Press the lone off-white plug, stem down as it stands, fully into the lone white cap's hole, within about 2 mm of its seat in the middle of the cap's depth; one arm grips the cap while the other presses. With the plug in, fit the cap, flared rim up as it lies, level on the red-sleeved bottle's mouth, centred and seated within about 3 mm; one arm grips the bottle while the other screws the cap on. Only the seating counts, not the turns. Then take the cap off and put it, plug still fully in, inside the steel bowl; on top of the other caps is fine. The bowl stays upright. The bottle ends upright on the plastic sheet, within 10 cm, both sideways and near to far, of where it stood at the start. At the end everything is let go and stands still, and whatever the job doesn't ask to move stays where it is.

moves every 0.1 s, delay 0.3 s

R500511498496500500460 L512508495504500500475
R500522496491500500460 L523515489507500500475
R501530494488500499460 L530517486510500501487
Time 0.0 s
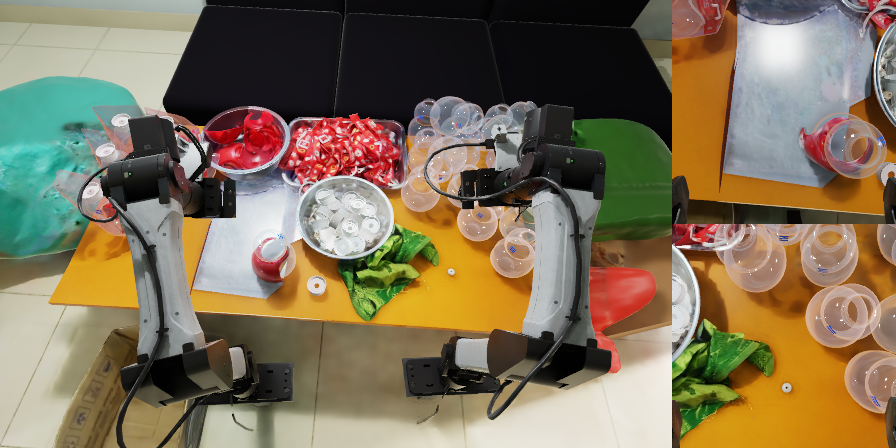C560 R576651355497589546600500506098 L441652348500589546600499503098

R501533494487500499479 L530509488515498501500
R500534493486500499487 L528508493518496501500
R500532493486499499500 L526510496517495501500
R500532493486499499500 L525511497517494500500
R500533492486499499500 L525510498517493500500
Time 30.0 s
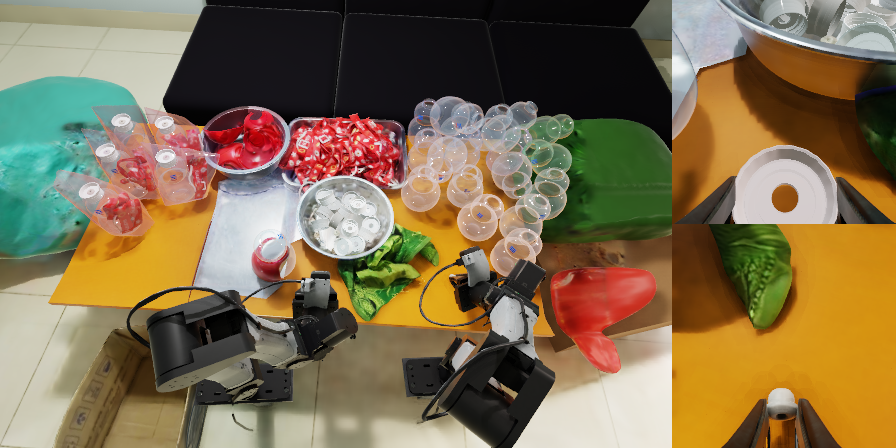C560 R577715339473573562592502538015 L493716334501543590600499499048

R477488490472525505500 L513485500499510504500
R475491493473526503500 L512491499499511504500
R474492496474528502500 L512491500499512503500
R473491500476528501500 L513492500499513501500
R473490502478529500500 L513492500500513500500
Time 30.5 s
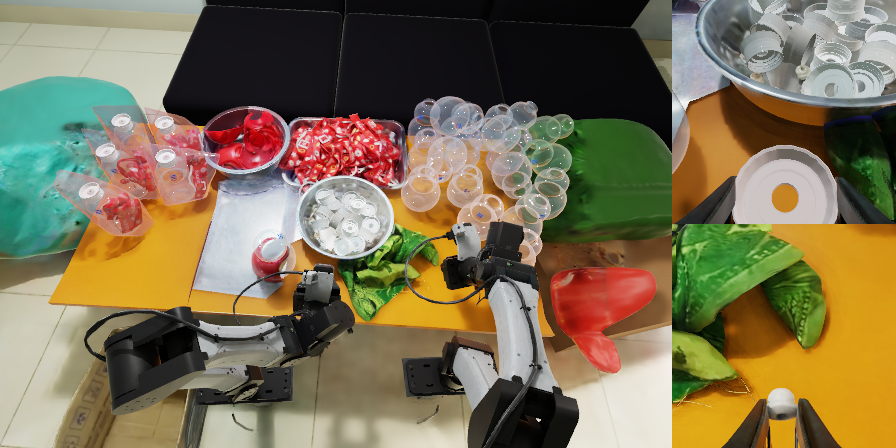C560 R565703339478589541597514520015 L496708334510543590599501489048

R472489503479528500500 L514494499500514499500
R471488503480527499500 L516494498501514499500
R470487503480526499500 L517493499501514498500
R468488503480525500500 L519492499501514497500
R467488502479525500500 L519491499501513496500
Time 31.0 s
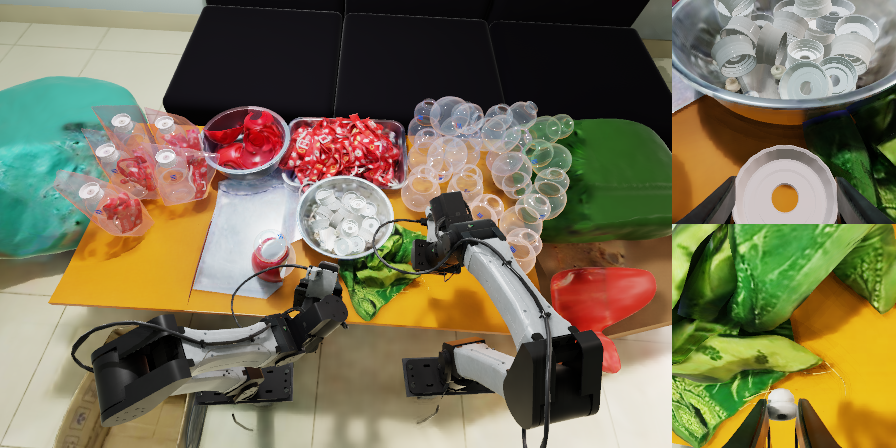C560 R551701340483597519598518495015 L498707335519545587597503477048

R466488500478524500500 L519491499502514496500
R464488498478523501500 L519491499502514496500
R462488497477522501500 L519491499502514496500
R464489493476521501500 L520490499502514496500
R464490492476520501500 L521491498502514496500
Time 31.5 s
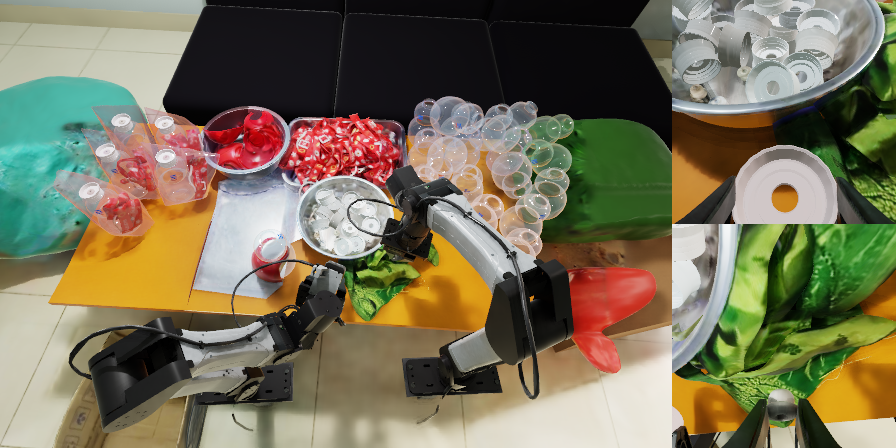C560 R536698343485599498593513466015 L502707334531547583593503463048

R468494485480517501500 L519492498502514496500
R472496481484513500500 L518492498502513496500
R476498479488509499500 L516491499502511496500
R485497486492506499500 L514491499502508496500
R489499489495504499500 L512491499502507496500
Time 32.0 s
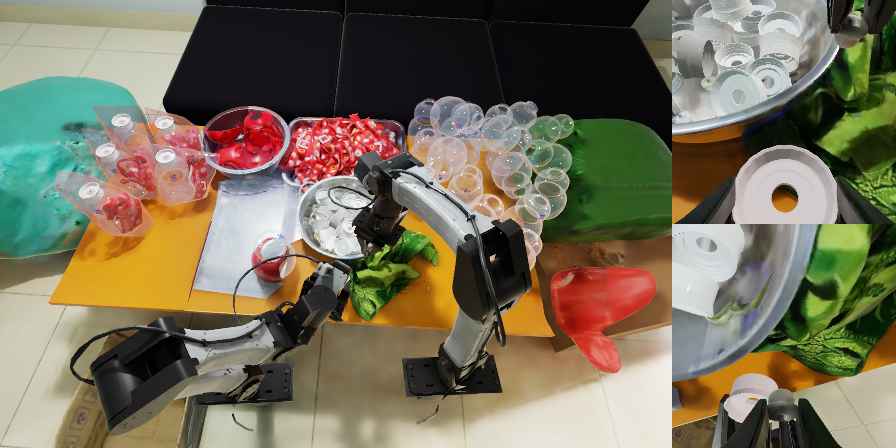C560 R520696343480595477583504444015 L507707334544547577586502449048

R493500490496503499500 L511490500502506496500
R493502489497502499500 L510490500502505496500
R494503489 L510490500502504496500
R495504489 L509489501502504496500
R497501493 L508489501502503496500
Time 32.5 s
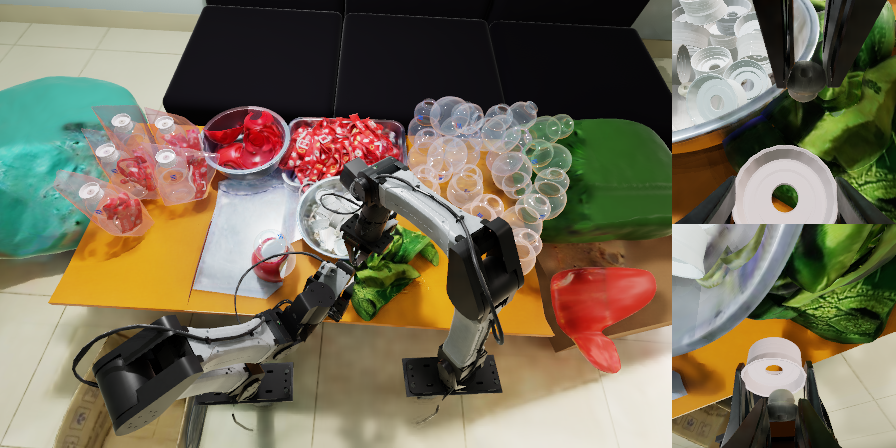C560 R514697338478594473580501440015 L509708334549547573582502443048

R497500493 L509488502502503496500
R497500493 L509488501503503496500
R497500491 L509488502503503496500
R498498493 L509488502503503496500
R499495496 L508488502502502495500
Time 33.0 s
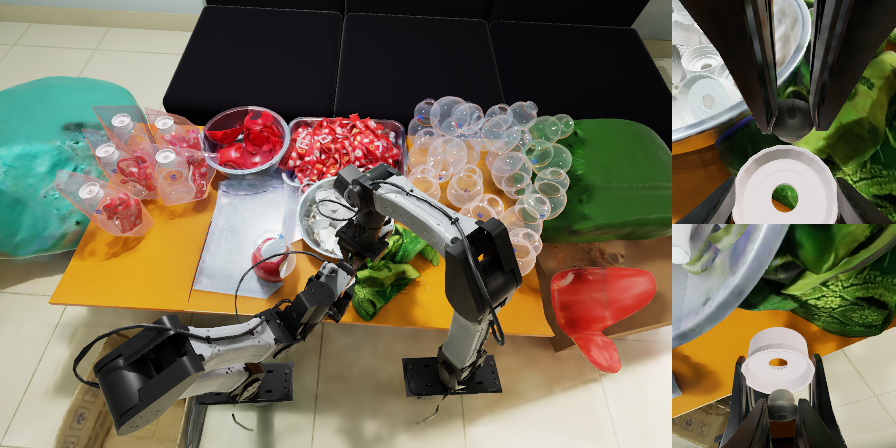C560 R512699336479593471580499439015 L510708333551548572581502441048

R500494498 L508487502502502495500
R501494497 L507487503503501495500
R501494497 L507487503503501495500
R501494497 L507487503503501495500
R501494497 L507488503503501496500
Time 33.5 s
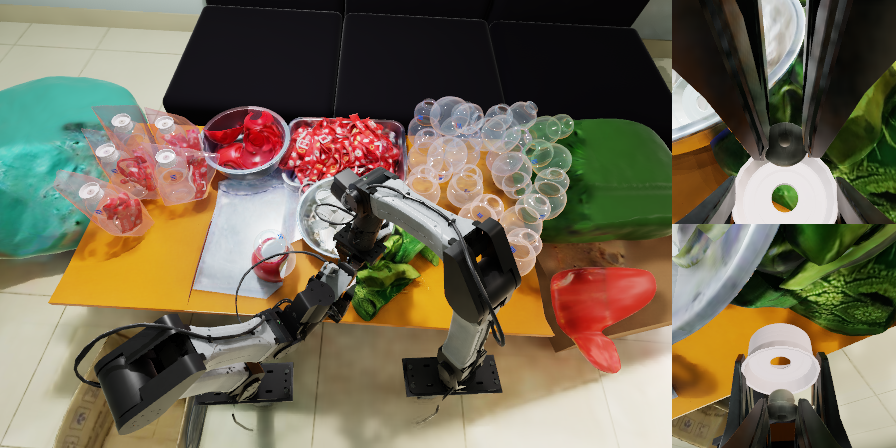C560 R512700335479593471579499439015 L510708333552548571580502440048

R501494497 L507488502502501496500
R501495497 L506488502502501496500
R501496497 L506488502502501496500
R502498497 L506488502502501496500
R502499497 L506488502502501496500
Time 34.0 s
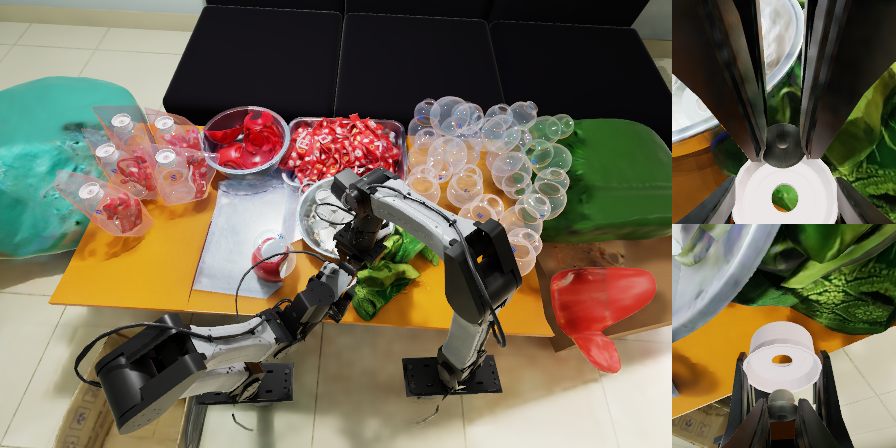C560 R511699335479593472579500439015 L510708333552548571580502440048

R502499498 L506488502502501496500
R502499498 L506488503502501496500
R502499498 L505489503502501496500
R502499497 L505491503502500497500
R502499498 L504492502502500498500
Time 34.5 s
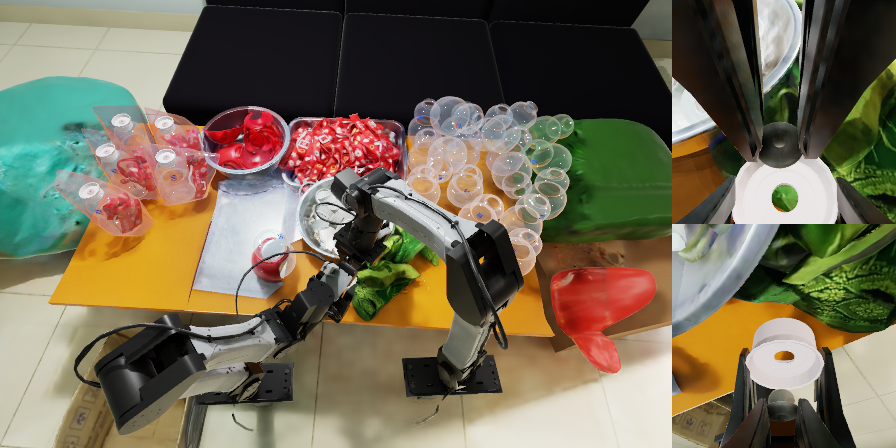C560 R511699335478594472579500439015 L511708333553547571580501440048

R502499498 L504492502502500498500
R502499498 L504492502502500498500
R502499498 L504493502502500498500
R502499498 L504493502502500498500
R501499498 L504493502502500498500
L504493502502500498500
L504493502502500498500
L503494502
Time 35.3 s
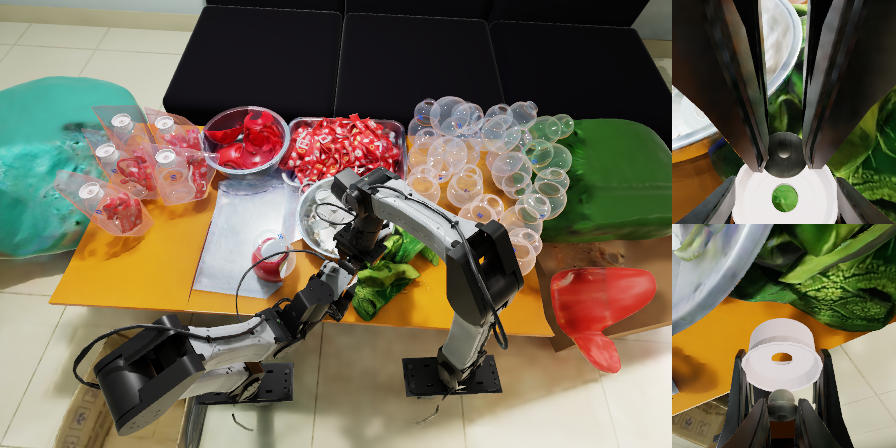C560 R512699334479593472579500439015 L511707334553547571580501440048

L502495501
L500498501
hold
hold
R500502500
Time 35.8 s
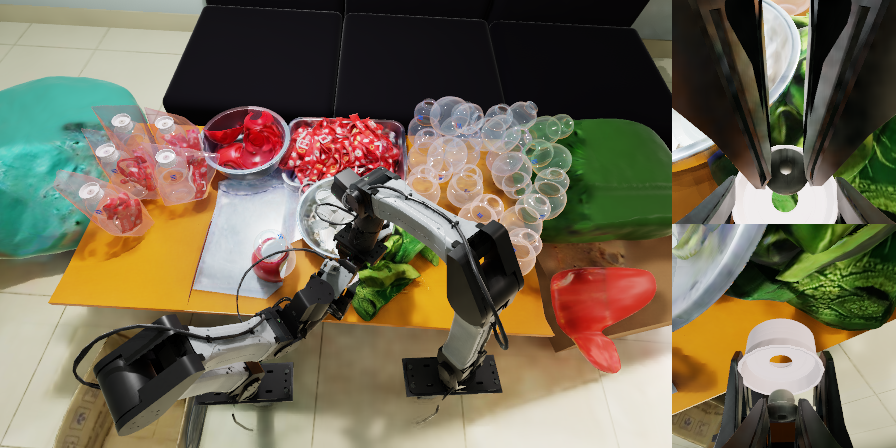C560 R512698334479593471579499439015 L512706334554545571580500440048

R500505501
R501509500
R500512501
R499511502
R497509504
R497510505
R498511504
R498512504
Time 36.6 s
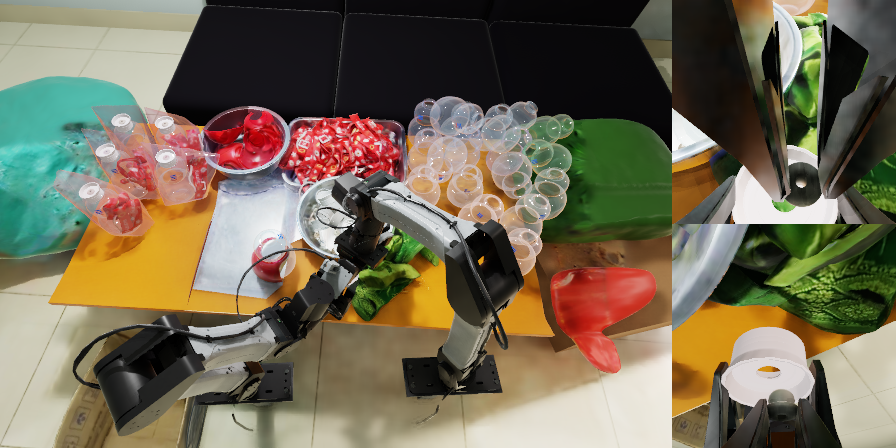C560 R512701333480593470579498439015 L511705334554545572580500440048

R498513504
R498516503501500500500 L502496501501500498500
R499520502 L503492502502500497500
R500523500500500497500 L505488503503500496500
R502525498499500496500 L506484505504500494500
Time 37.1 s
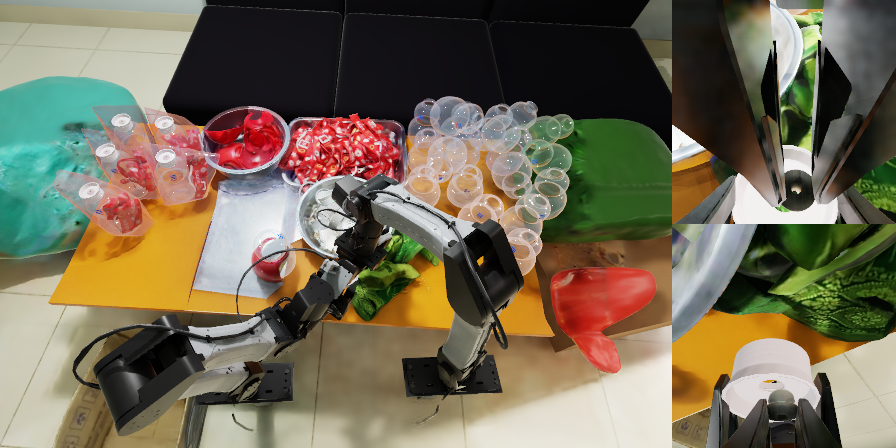C560 R512703333478593471579499439015 L511706334553545572580501440048

R502522499499499496500 L506482505505500494500
R502515499498499496500 L506484505504500494500
R502509500498499497500 L505486504503500495500
R503508500498499497500 L505487504503500495500
R502505500498499497500 L505489503503500496500
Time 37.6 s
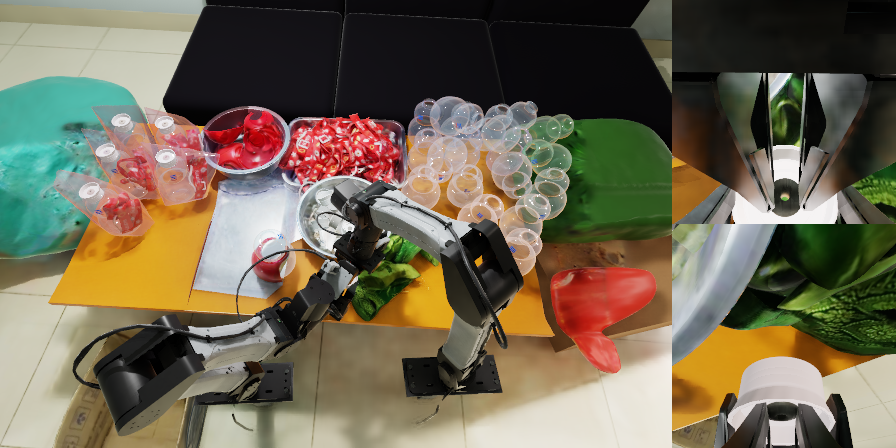C560 R511706334477594473579501439015 L511706334553546571580501440048

R502502500498499498500 L504491502502500496500
R502499501 L503493501502500497500
R502496501 L502496501501500498500
R502497501 L501497500
R502499501
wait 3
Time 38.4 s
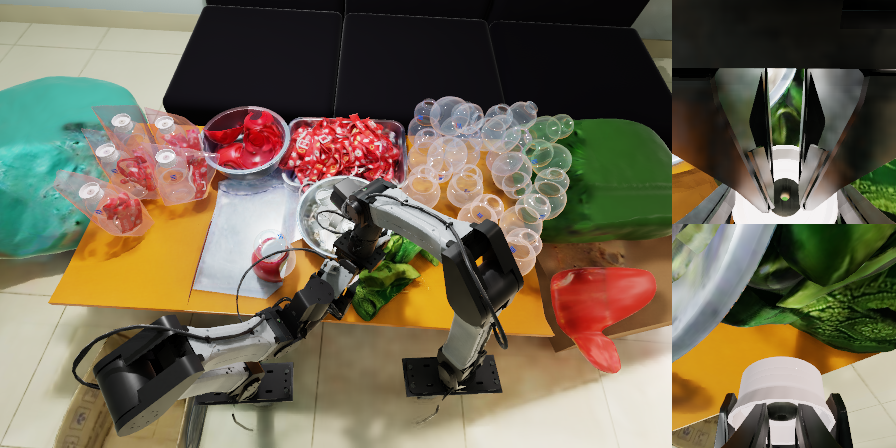C560 R512705334479594473579500439015 L512705334554544572580500440048

hold
R500502500 L500502500
R500503499 L499503500
R500503499 L499502500
R500502499 L500503499
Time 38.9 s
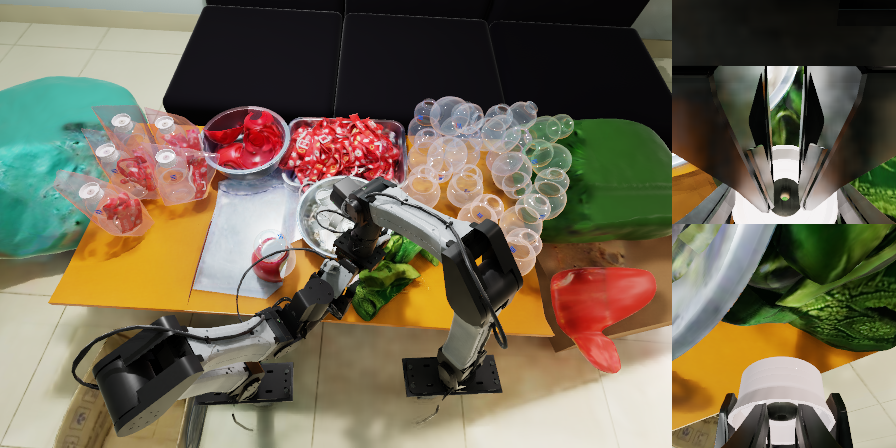C560 R512705334480594473579499439015 L512705334554544572580500440048

R500502499 L500503499
R500503499 L500503499
R500503499 L500502500
R500502499 L500503499
R500502499 L500502500
R500502499 L499503500
R500503499 L499502500
R500503499 L500503499
R500502499 L500503499
R500502499 L500503499
R500502499 L500502500
R500502499 L500502499
R500502499 L500503500
R500503499 L500503500
R500502499 L499502500
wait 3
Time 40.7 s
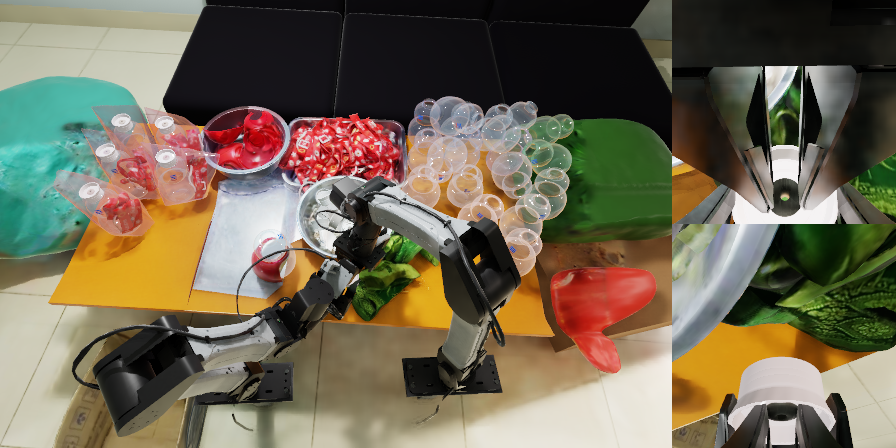C560 R512705334480594472580499440016 L512705334554544572580500440048

R500501499500500501514
R500501499500500501507
hold
R500502501
R501502502
R501502502
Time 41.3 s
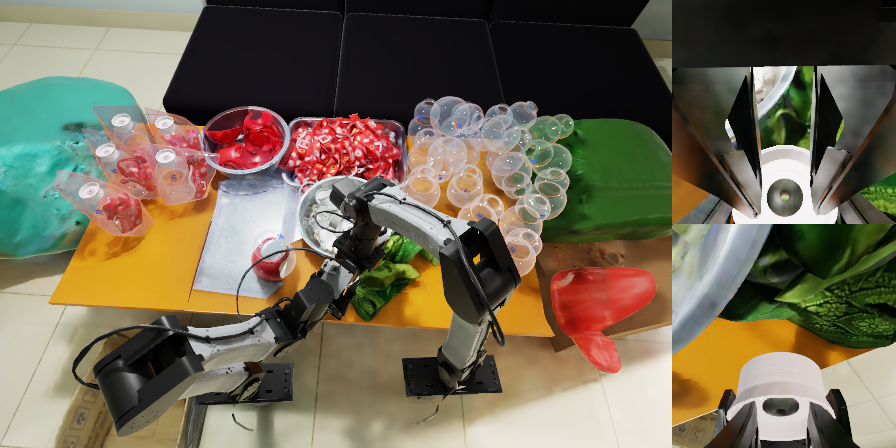C560 R511705333479593470580499440023 L512705334554544571580500439048

R501502502
R501492503 L500505500
R502481503 L500508500
R506468509501493500500 L499510498
R508457515502486500500 L497511497
R510465513502486500500 L497508497
R514478508506485500540 L493505493
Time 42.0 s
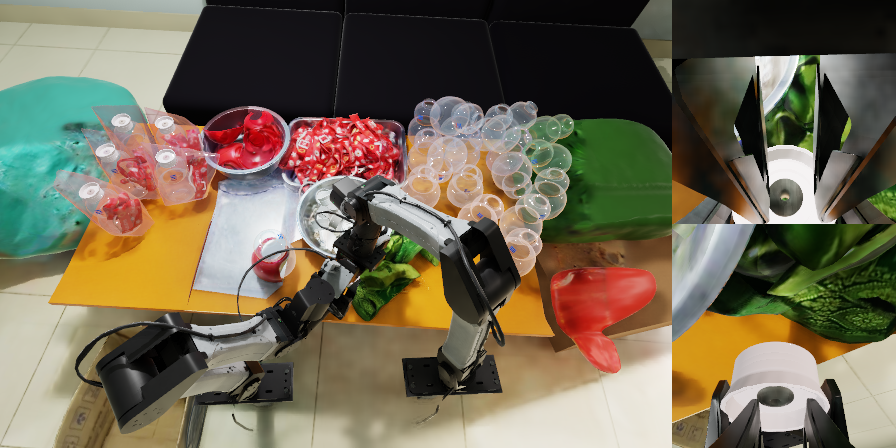C560 R512701333480593469581498441023 L512706334554544572580500439048

R518488505511485501540 L489502488
R515488511517484504540 L481494486
R513484516522484507537 L474491486498499502500
R506485517525484509529 L467490489496499505500
R502489517526485510511 L463496491493500509500
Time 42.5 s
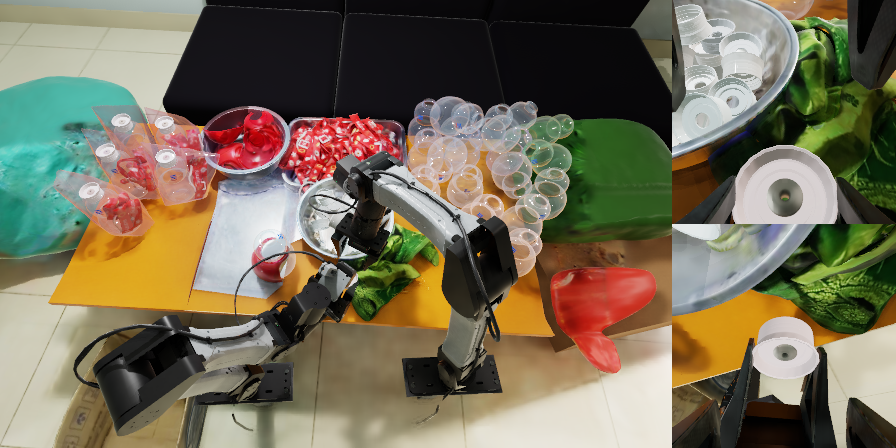C560 R514692337481594470589504454065 L511704333556541572579500439048

R499493515521488508500 L469507492491502511500
R496494517522488508500 L474502493491505511500
R494493518523488508500 L477497494491507511500
R495494515521490507500 L481495494493507509500
R494491516522489509500 L483488494494509506500
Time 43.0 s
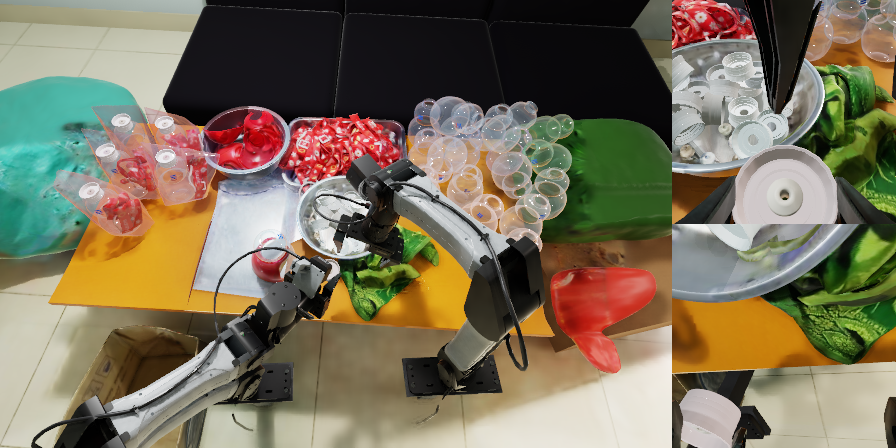C560 R517690339476596486594520473098 L499691332554534577582497443048

R492491517524489510500 L482487494494510505500
R492492516521490508500 L485489494494509504500
R491490516523489509500 L485485494496511503500
R489489518524489510500 L484486494496513502500
R490490515522490509500 L484490495495511502500
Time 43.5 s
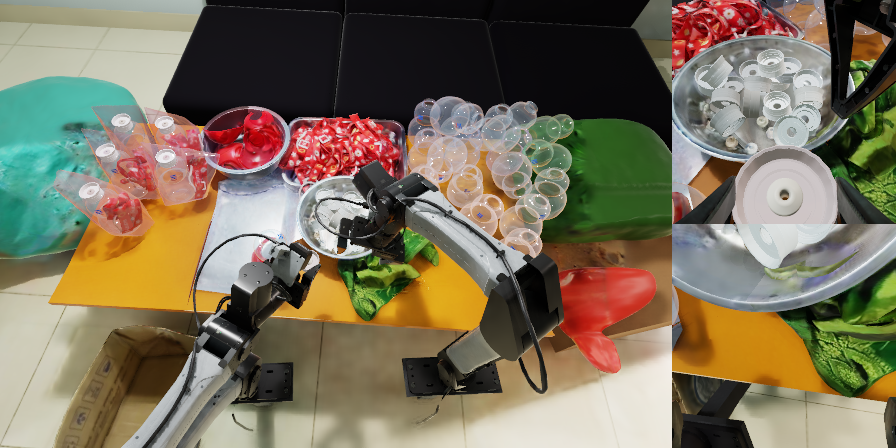C560 R517690340469595498595530489098 L488684335551539577584500445048

R488488516523489510500 L484493495496514501500
R486488517525488511500 L484495494496517500500
R487488515522490510500 L485497495497515499500
R485486516523489510500 L485497495498516498500
R482484517525488512500 L486498494500518498500
